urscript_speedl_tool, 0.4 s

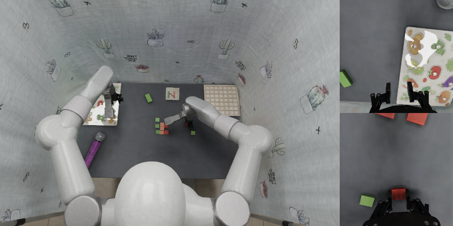R 122 1206 393, 0 100 -1, -30 1 95, 23. L -293 1080 480, 0 100 0, -99 0 -13, 31. Camera 1223, 1 93 36, 100 -1 0

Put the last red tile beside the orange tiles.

speedl(in_tool([0.099, 0.054, -0.037, 0.01, 0.01, 0.26]), a=5) # right
rq_move(212) # right
speedl(in_tool([0.000, 0.000, 0.000, 0.00, 0.00, 0.00]), a=5) # left
rq_move(145) # left
